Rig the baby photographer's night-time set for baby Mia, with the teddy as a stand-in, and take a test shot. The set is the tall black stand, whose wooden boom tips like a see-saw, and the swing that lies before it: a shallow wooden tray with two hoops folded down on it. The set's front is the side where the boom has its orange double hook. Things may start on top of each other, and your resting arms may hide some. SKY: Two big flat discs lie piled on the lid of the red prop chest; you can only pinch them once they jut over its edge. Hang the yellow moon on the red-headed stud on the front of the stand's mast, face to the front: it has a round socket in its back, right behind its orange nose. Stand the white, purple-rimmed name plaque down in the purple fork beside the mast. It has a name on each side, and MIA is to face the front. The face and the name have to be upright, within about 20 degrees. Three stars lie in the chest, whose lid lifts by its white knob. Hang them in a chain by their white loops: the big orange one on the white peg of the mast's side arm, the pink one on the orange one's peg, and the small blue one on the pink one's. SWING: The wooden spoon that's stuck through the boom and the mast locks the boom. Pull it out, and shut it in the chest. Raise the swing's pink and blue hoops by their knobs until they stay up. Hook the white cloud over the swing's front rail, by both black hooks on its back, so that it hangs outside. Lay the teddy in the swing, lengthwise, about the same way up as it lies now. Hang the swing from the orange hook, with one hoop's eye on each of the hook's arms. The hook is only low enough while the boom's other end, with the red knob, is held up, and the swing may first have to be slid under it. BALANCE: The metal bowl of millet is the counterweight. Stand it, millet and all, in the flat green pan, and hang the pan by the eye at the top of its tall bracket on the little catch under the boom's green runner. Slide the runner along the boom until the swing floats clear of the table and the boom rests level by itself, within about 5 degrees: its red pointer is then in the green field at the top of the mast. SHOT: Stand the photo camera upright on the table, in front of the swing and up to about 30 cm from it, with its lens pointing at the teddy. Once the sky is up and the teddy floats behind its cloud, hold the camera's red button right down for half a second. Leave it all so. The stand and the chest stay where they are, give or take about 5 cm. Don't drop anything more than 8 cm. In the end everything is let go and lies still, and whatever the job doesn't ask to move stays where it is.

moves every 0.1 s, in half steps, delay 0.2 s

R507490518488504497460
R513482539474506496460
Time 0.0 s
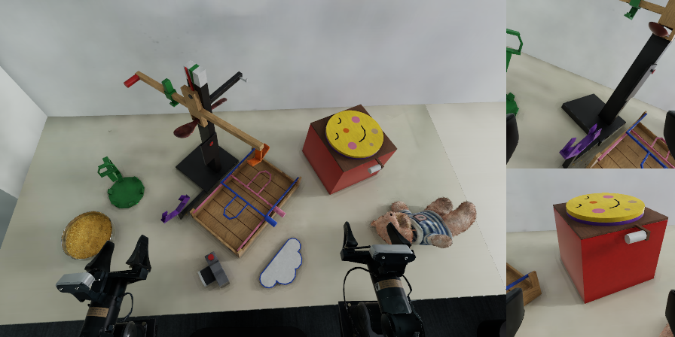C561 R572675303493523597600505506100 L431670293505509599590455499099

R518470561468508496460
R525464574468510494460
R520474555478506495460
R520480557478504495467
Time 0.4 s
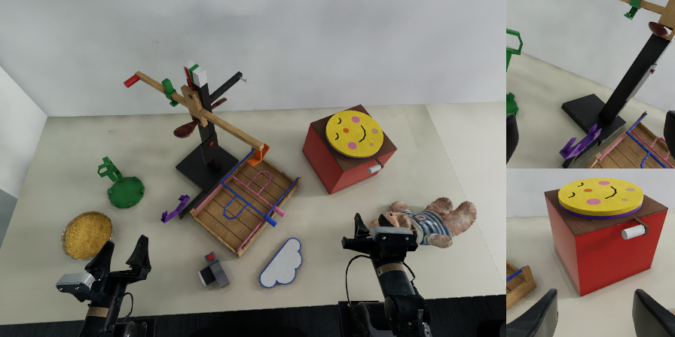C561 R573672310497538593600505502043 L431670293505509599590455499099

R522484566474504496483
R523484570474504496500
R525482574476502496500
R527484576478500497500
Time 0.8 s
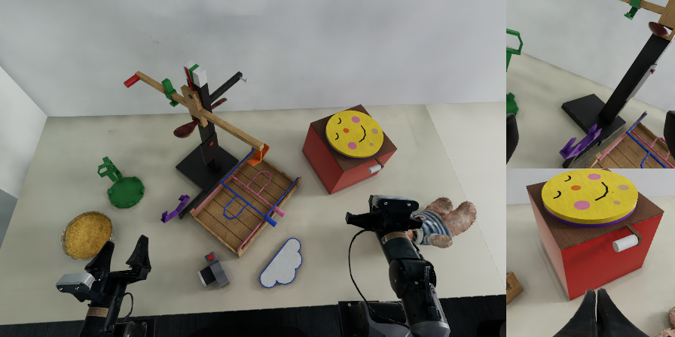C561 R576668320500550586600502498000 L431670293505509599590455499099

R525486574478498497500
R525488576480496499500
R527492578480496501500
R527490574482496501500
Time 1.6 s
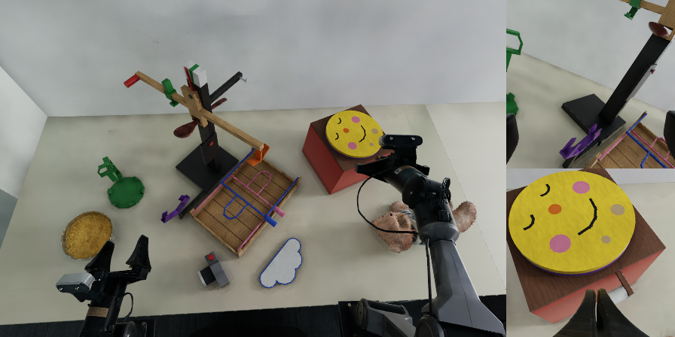C561 R584663347499569572600502500000 L431670293505509599590455499099

R529500576488488501500
R529502572488488501500
R529508572490488501500
R531512574490486501500
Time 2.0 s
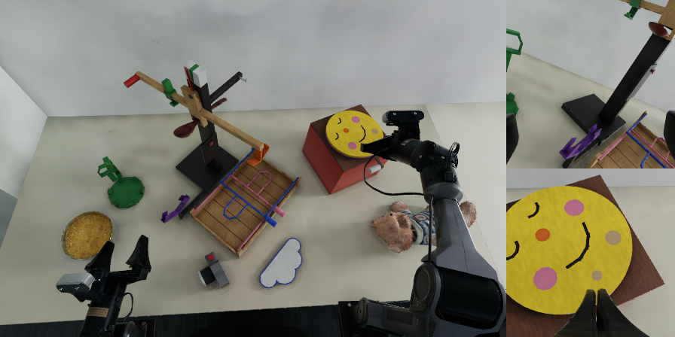C561 R589663360494575566600503506000 L431670293505509599590455499099

R529514570492486501500
R530520568492484501500
R530524566492484499500
R526524560494486500500
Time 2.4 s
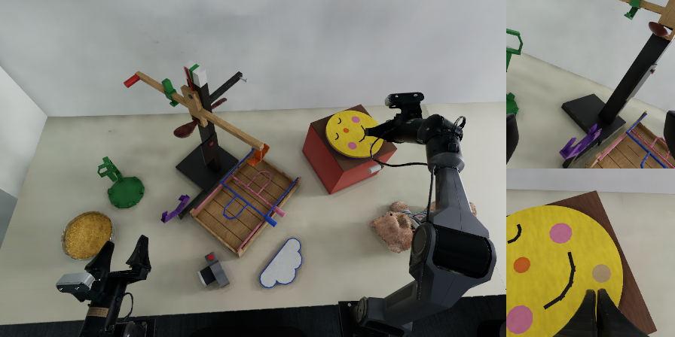C561 R594665373488578562599505513000 L431670293505509599590455499099

R523524550496486500500
R519522539498488500500
R518518533498490498500
R515510521500494498500
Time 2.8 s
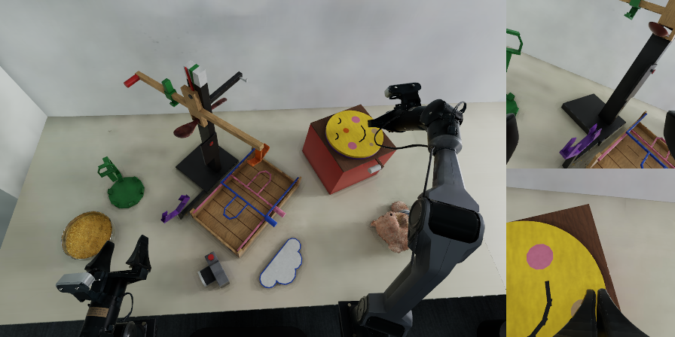C561 R597670383484580558598506520000 L431670293505509599590455499099

R511508517500494498500
R511506515
R511506517500496500500
R511506515500496500500
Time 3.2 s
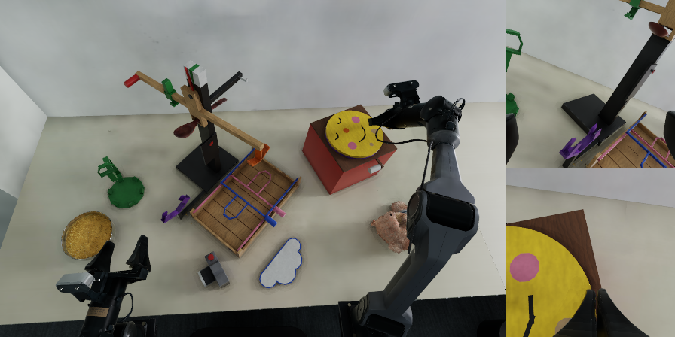C561 R599672387482581556597505524000 L431670293505509599590455499099

R511506515500496500500
R511506515500494500500
R511504513
R508502507
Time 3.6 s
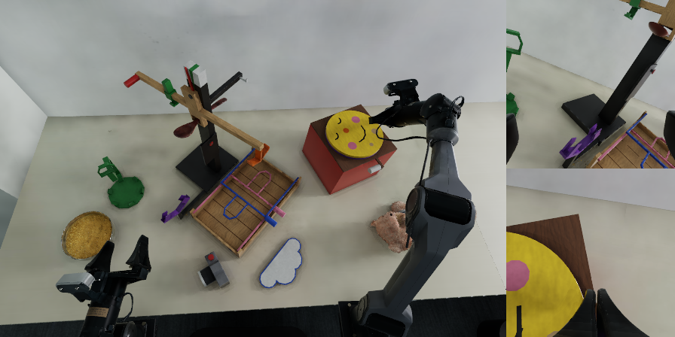C561 R600674389481581556597505526000 L431670293505509599590455499099

R506500502
R504498500
R504496500
R504496500
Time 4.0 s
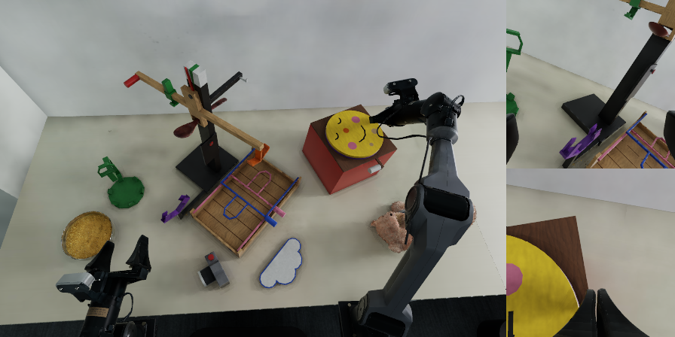C561 R601675391480581555596505527000 L431670293505509599590455499099

R504498500
hold
hold
hold
hold
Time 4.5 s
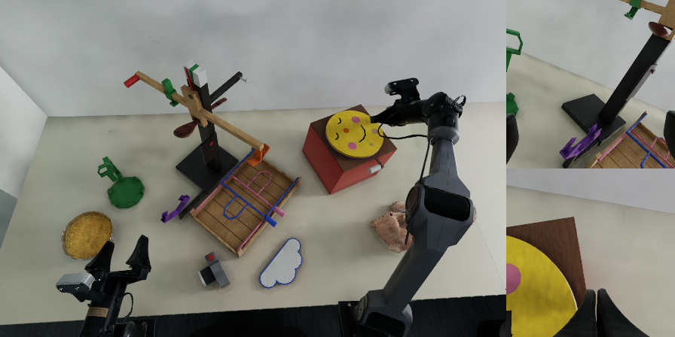C561 R601675391480581556596505527000 L431670293505509599590455499099

hold
R506518498498500498500
R512538497
R510534497
R508526499
R504512500
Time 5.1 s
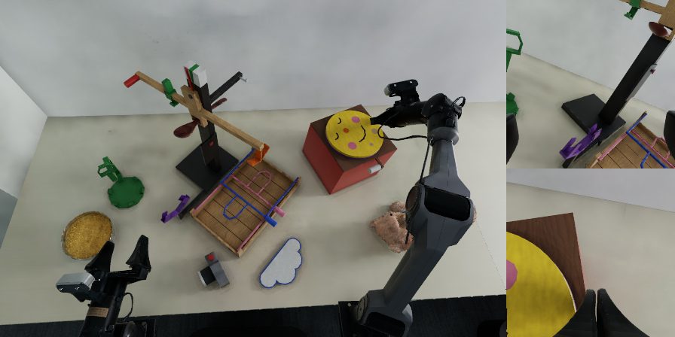C561 R602677390480581555596505528000 L431670293505509599590455499099

R502504502
R492504497
R483504491
R471502486
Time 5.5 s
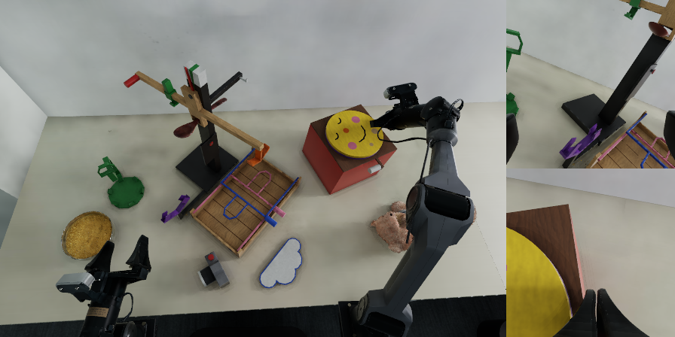C561 R603679390480581555596505528000 L431670293505509599590455499099

R461492487
R451488487
R445488482
R459490487
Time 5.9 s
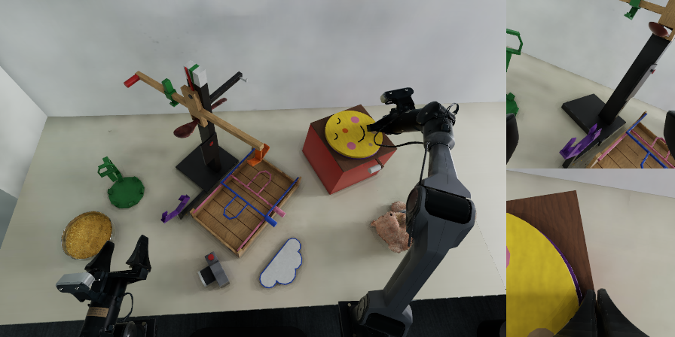C561 R600681388481582554596505527000 L431670293505509599590455499099

R461496485
R461498485
R463498486
R471498490
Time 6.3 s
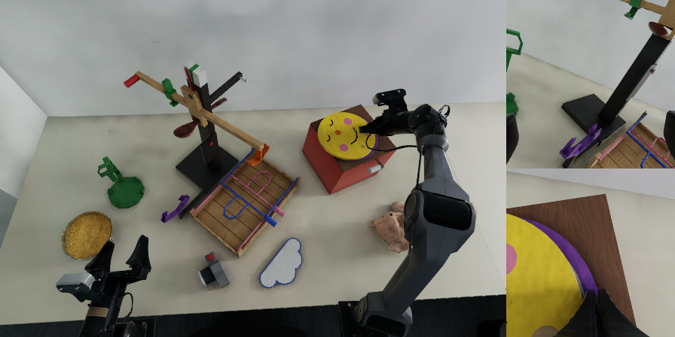C561 R594680386481581555596505527000 L431670293505509599590455499099

R475498490
R477498490
R477496488
R475498488
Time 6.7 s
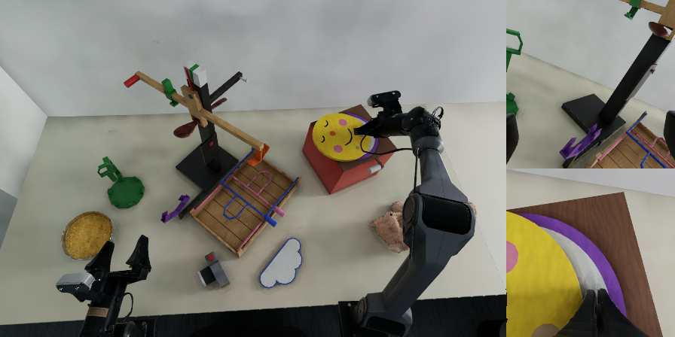C561 R590680384481581555596505527000 L431670293505509599590455499099

R475498490
R477498490
R482496493
R486496493
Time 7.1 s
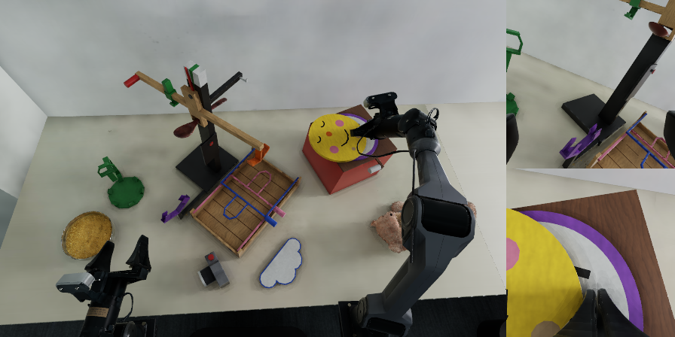C561 R587680383481581555596505527000 L431670293505509599590455499099

R490498495
R490496495
R492496497
R492498497
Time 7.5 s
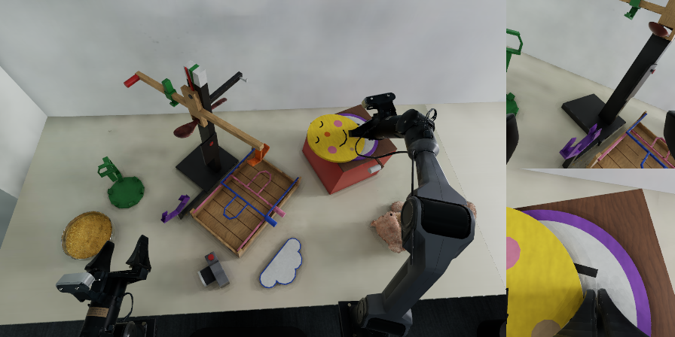C561 R586680382481581555596505527000 L431670293505509599590455499099

R494498498
R496498498
hold
hold
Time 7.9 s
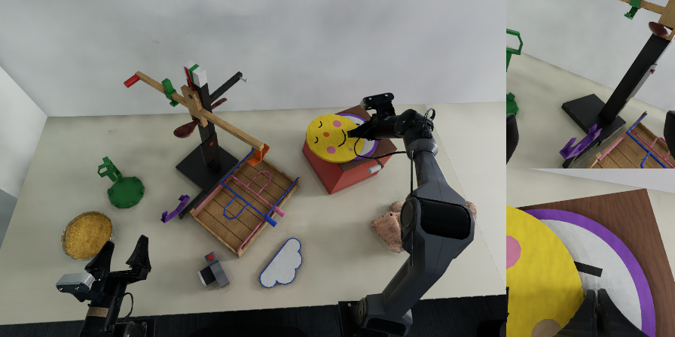C561 R586680382481581555596504527000 L431670293505509599590455499099

hold
hold
R508480505 L525502514490514493460
R518460507500502500500 L550506527479526485460
R516436497 L578502539473534478460
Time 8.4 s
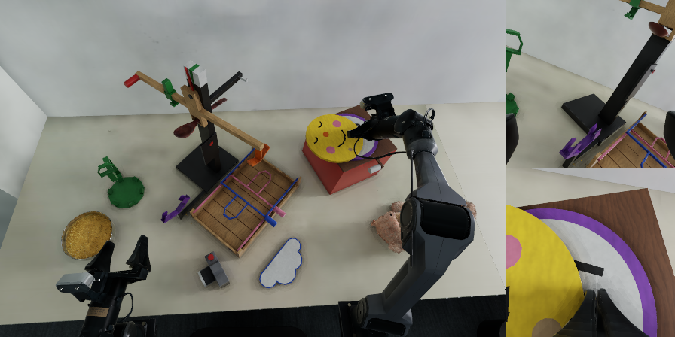C561 R585679382481581555596504527000 L431670293506510599589455499092

R513426485500504500500 L591492546476536476465
R504430446502510498500 L603488553478532474478
R494434415504514496500 L609488555478528474493
R485450393506516496500 L613490556480520475500
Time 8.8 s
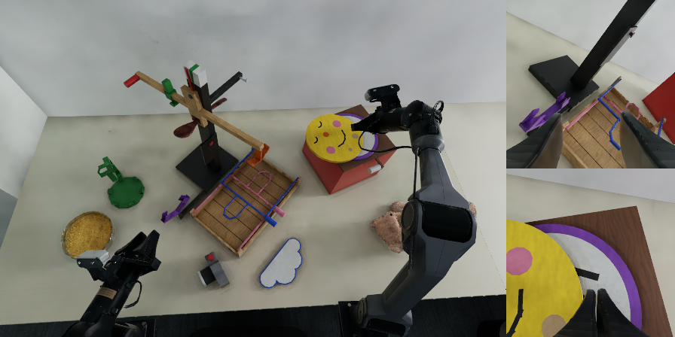C561 R586670381482581556596504526000 L444672298528525593583445490034

R480464386508518497500 L615492556482516473500
R476474386512516497500 L617494554484510473500
R476480386514516499500 L621494552488510475500
R476484386516514499500 L621496552492506475500
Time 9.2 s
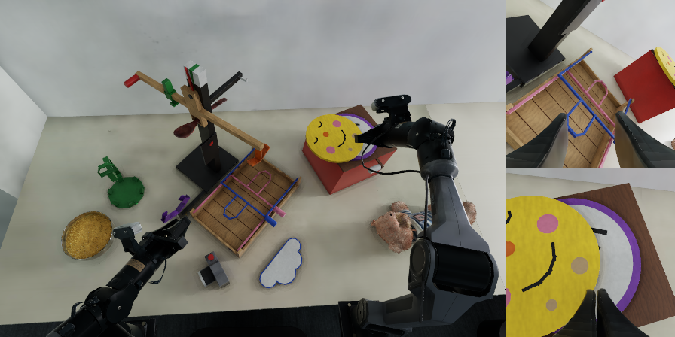C561 R583661362488579560598501517000 L461673307543534584574433489030

R474486386518512499500 L619498552492502473500
R474488386520510499500 L621498550494502474500
R476490386522508501500 L621496550496502474500
R476492386526506504500 L619496548498500472500
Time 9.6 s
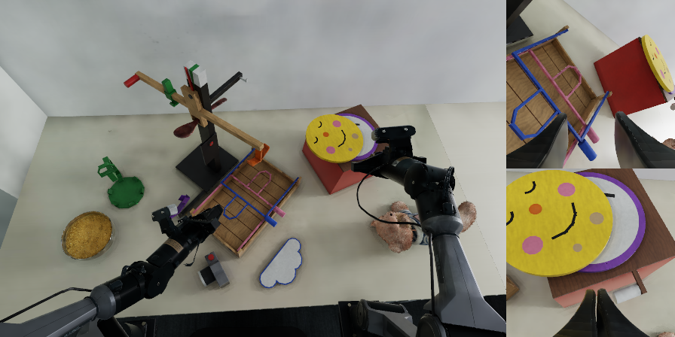C561 R578658341494574567599499510000 L481675315549536579565424494030

R476494386528506504500 L617498548498498472500
R479496394528504506500 L609496545500498472500
R484496405528502506500 L601494545500498472500
R492498443518500503500 L591494544500496472500
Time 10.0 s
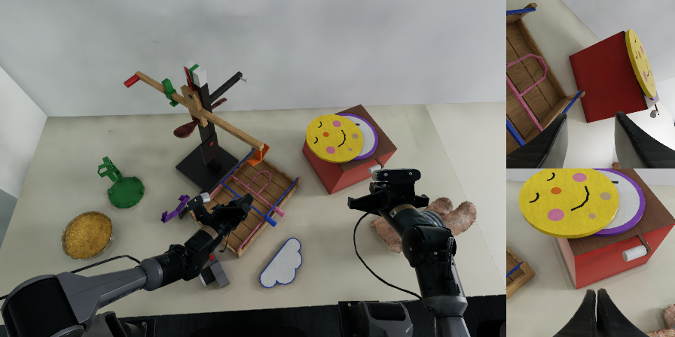C561 R573657320495563578600500507000 L499677323554532578555416496030

R498500476508500503500 L585494542502498474500
R502502496 L582492540502498474500
L578490539502498474500
L575488541502498474500
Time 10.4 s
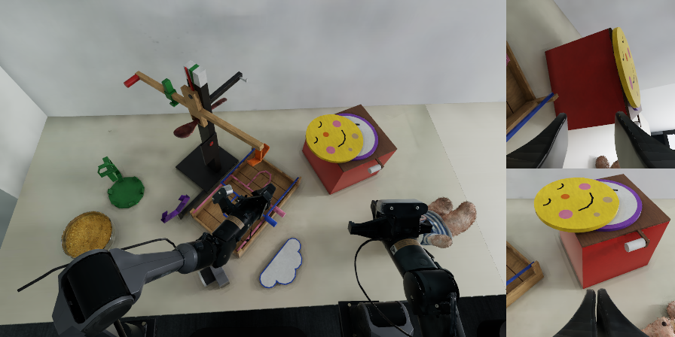C561 R571656311494553584600501507000 L514679331555526579543410499030

L575488541502498474500
L573490543502498474500
L573490543502498474500
L569492545504500472500
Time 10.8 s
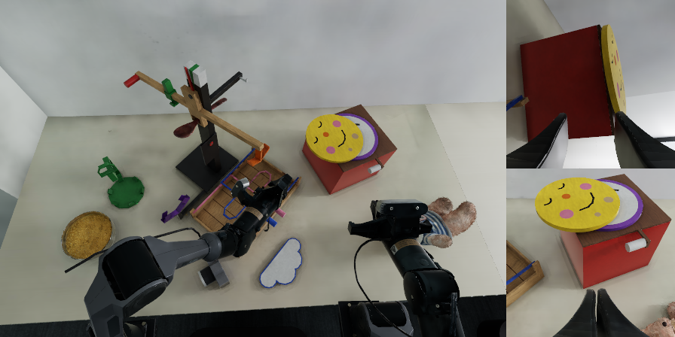C561 R571656311493553584600501507000 L525680338556519580531405501030

L569494545504500472500
L565496544504500472500
L559494544504500474500
L553494544506500476500
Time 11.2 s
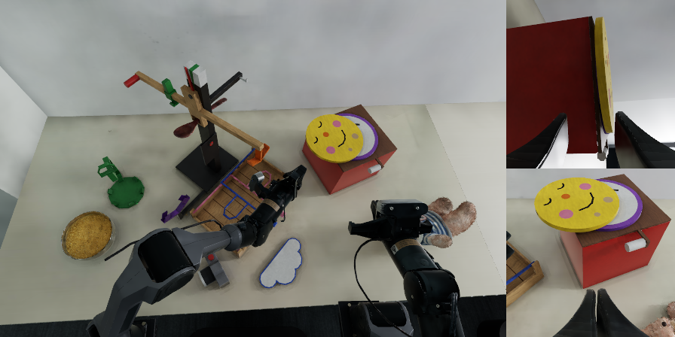C561 R571656311494553584600501507000 L536682346557511581517402502030

L547494541506498476500
L528492530505498484500
L513490517505500490500
L501486508502500494500
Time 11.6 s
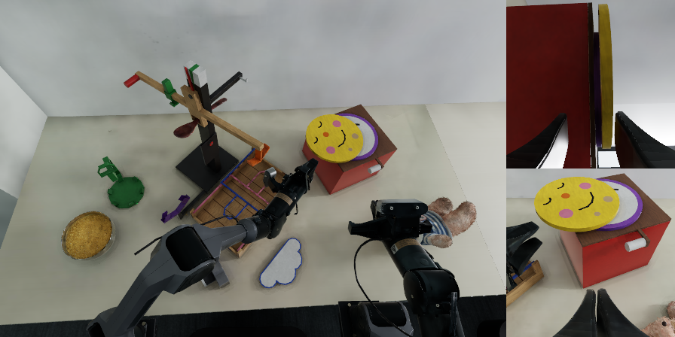C561 R571657311494553584600501507000 L545684352558504582506400501030

L499484508
L500484506
L500484506
L500486504
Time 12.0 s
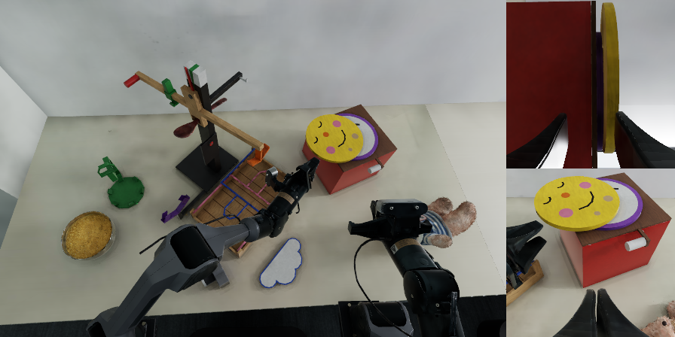C561 R571657311494554584600501507000 L546684353558503582503400501030

L500490502
L500494502
L500496500
hold
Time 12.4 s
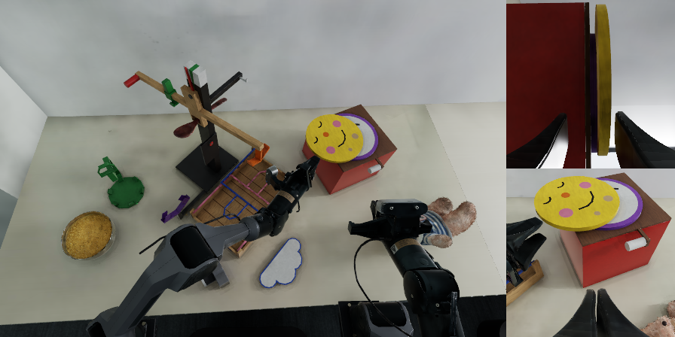C561 R571657311494554584600501507000 L546683354558502582502400500030

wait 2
L508490507
L517480513
L523484520
L521502521
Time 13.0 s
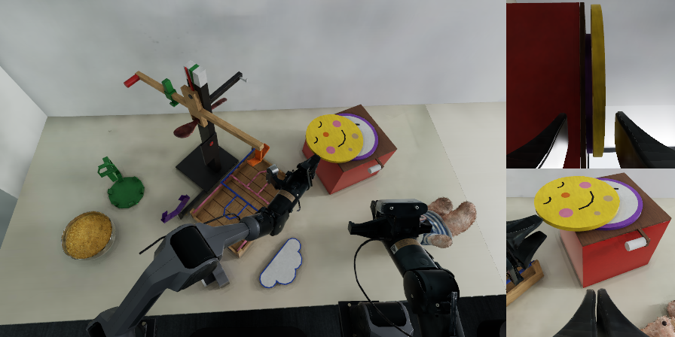C561 R571657311494554584600501507000 L547681355558500582501400499030

L517516521
L509522515498500506500
L507518513
L509516513
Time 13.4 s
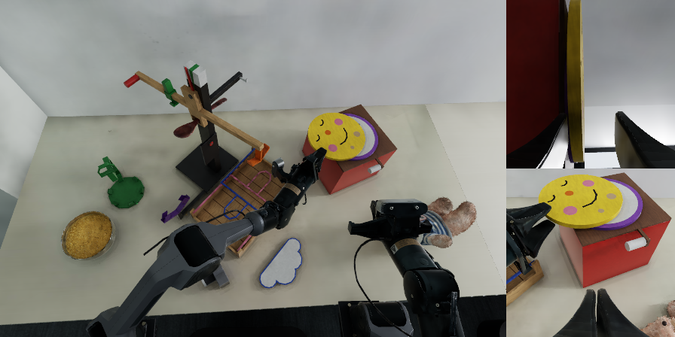C561 R571657311494554584600501507000 L550678358558498581500400498030

L511514513
L511514515
L509516513
L505518508496500504500
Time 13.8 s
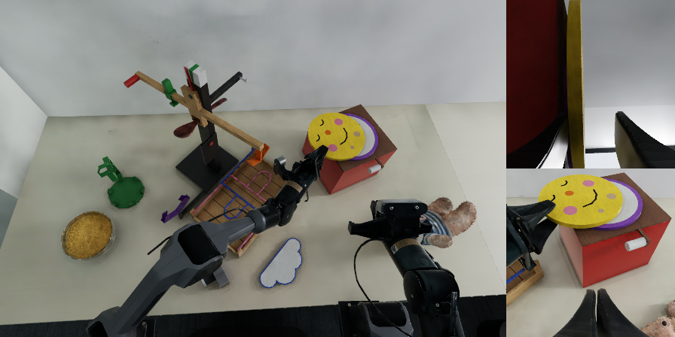C561 R571657311494554584600501507000 L552678360558498581500400497030

L504518504496500504500
L502516502
L502516502
L500516502496500504470
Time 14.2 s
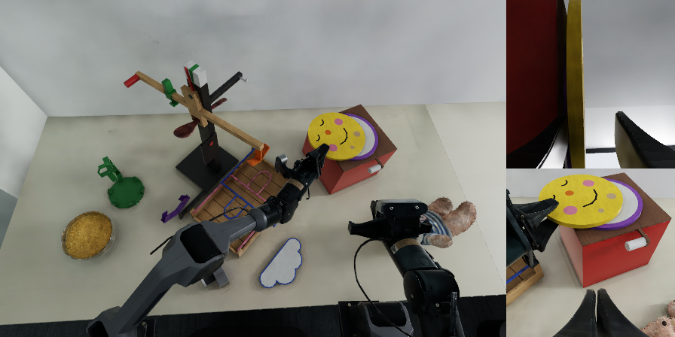C561 R571657311494554584600501507000 L553678361558498581500400497030

L500516502496500504470
L500514502496500504485
L500506500498500502492
L500500500500500500492
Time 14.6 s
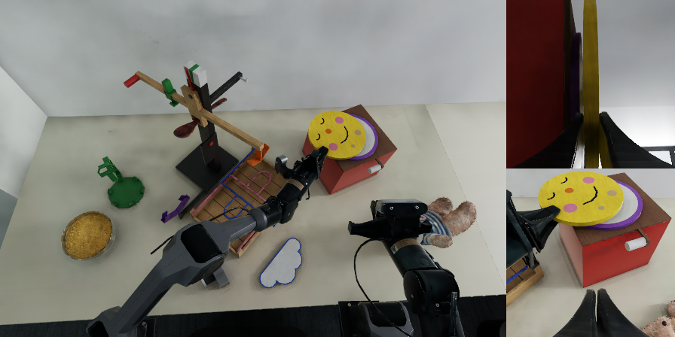C561 R571657311494554584600501507000 L553680361558500581501400499009

L500496500502500500492
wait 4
L489480487
L480462475502500498492
L468456462508498499492
L463448455512498495492
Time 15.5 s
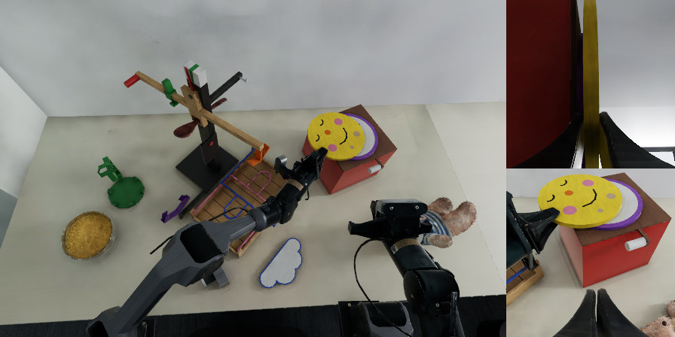C561 R571657311494554584600501507000 L552680361558501581503400500009

L461452447516500495492
L462458441518502495492
L456466435520504495492
L452470433520506497492
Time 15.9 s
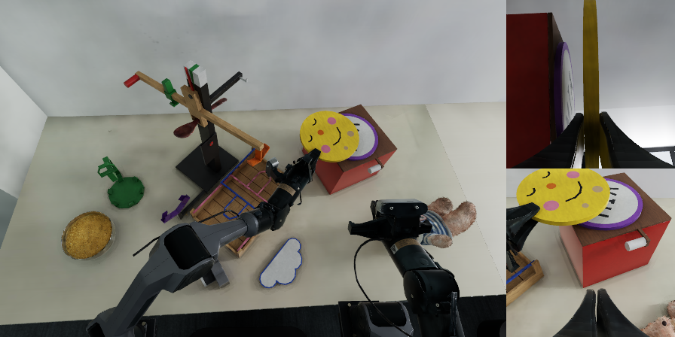C561 R571657311494554584600501507000 L545674355557497582503400494009

L448476432520508503492
L444480434521510509492
L440486440521510517492
L433490445521508521492
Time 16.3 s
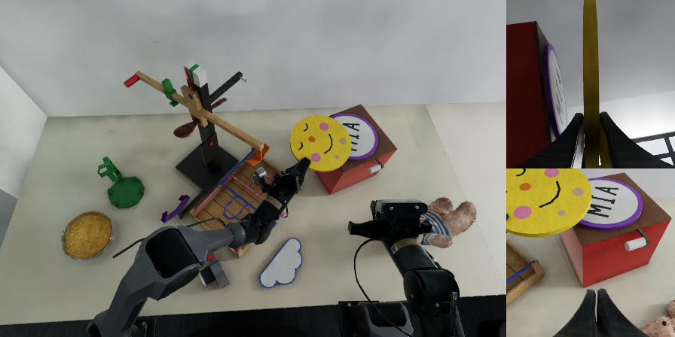C561 R571657311494554584600501507000 L536671346559490580505401484009

L429496455522508530492
L424498461524508534492
L424500467524510538492
L426502471523510540492
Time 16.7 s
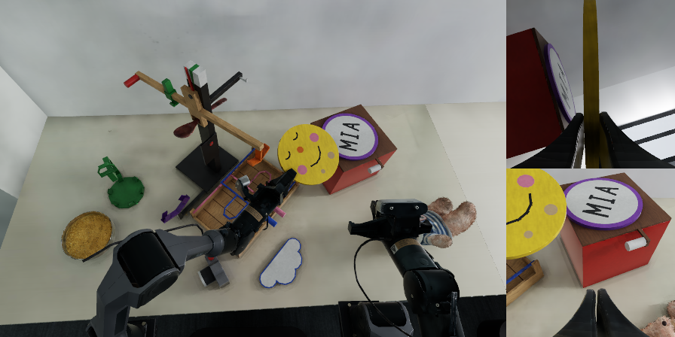C561 R571657311494554584600501507000 L525671337564491576518405473009

L425502477523510542492
L425508479523508544492
L417512482525508550492
L409514486526506554492
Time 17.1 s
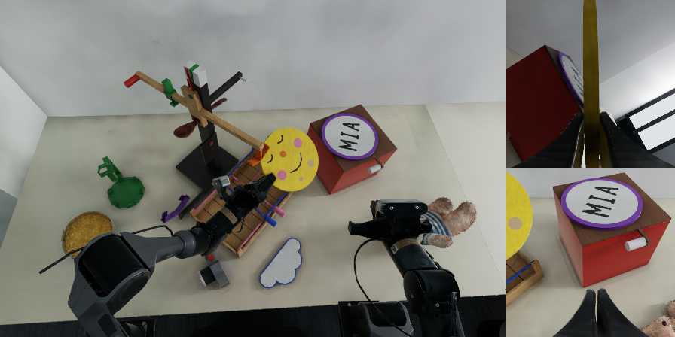C561 R571657311494554584600501507000 L511670334569495572536416460009

L398514491528506560492
L392514497530504566492
L391514507530504568492
L395514513529504570492
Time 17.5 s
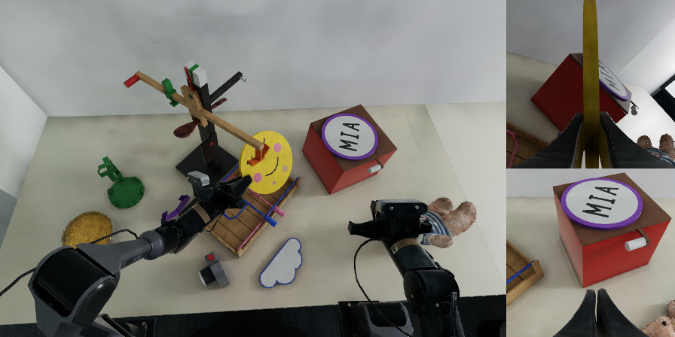C561 R571657311494554584600501507000 L495671334571505570557438447009

L400514523526502568492
L406512532524502568492
L417504541522500560492
L425498545520500553492
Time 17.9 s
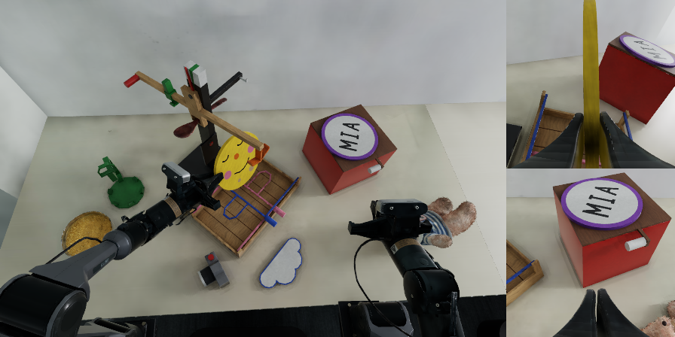C561 R571657311494554584600501507000 L477673337568520571573474438009

L454498529512500533492
L477498513505500516492
L494500502
hold
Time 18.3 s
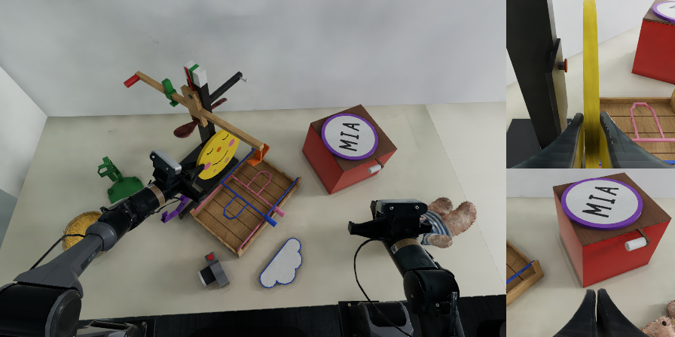C561 R571657311494554584600501507000 L466673344561530573576500436009

hold
hold
hold
hold
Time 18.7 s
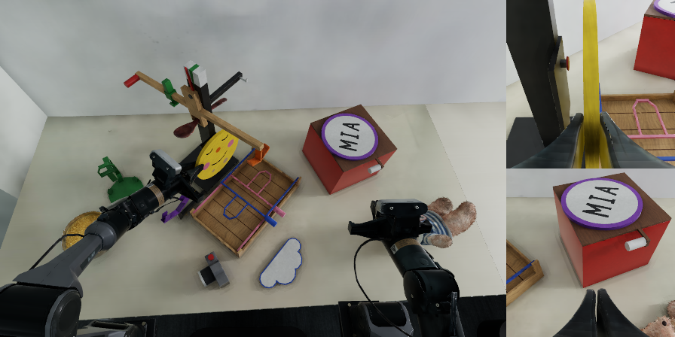C561 R571657311494554584600501507000 L465673344561531573576502435009

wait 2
L491500509
L483500519
L487502515
L487506515
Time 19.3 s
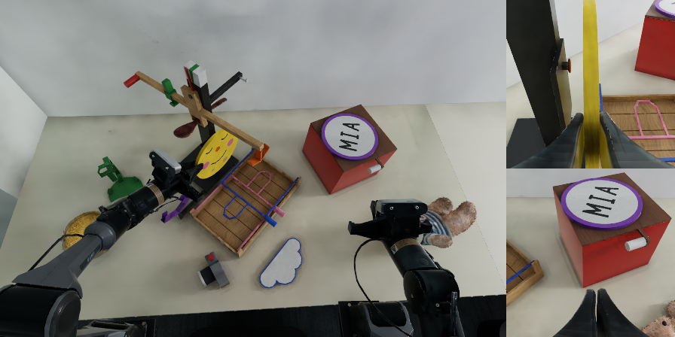C561 R571657311494554584600501507000 L465672344561531573577503436009

L487508513
L487506513
L491506507
L498506504
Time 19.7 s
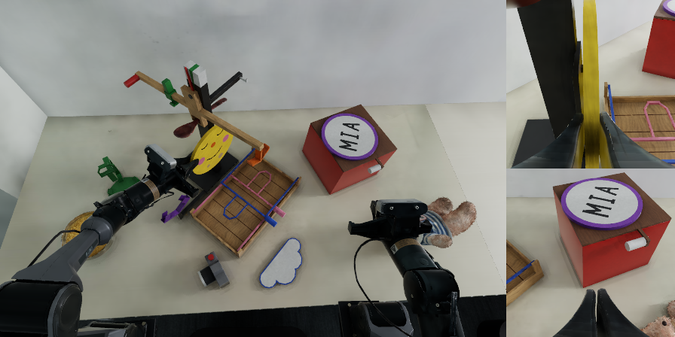C561 R571657311494554584600501507000 L462672347560531574577503436009

L498506504
L500506502
L500506502
L500512502
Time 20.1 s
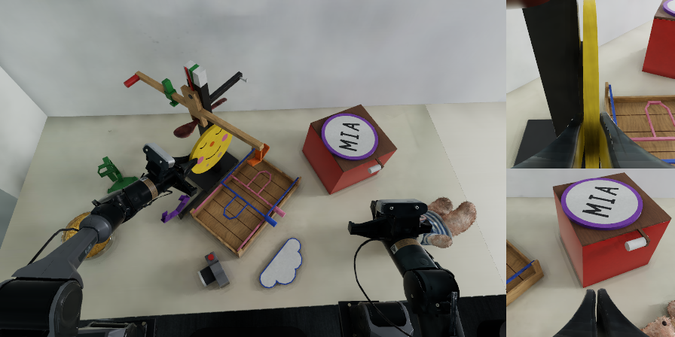C561 R571657311494554584600501507000 L461672348561531573576503436009

L500518502
L500520500
L500522500
L498518498
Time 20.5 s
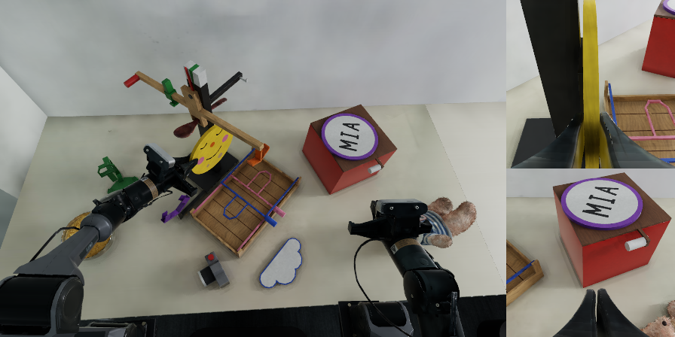C561 R571657311494554584600501507000 L461673348561531573576502435009

L498516496
L498514496
L498514496
L498514496
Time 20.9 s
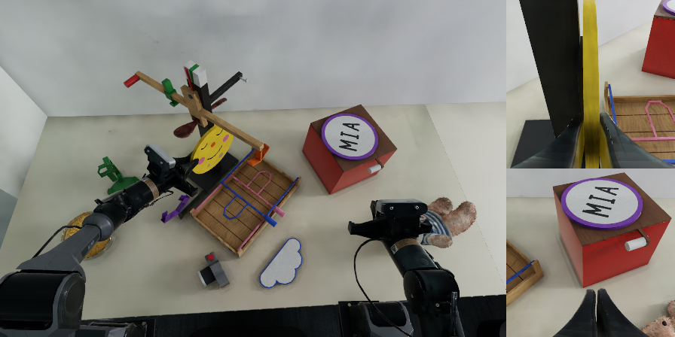C561 R571657311494554584600501507000 L462674348562530573576502435009

L498514496
L498512496
L498508498
hold
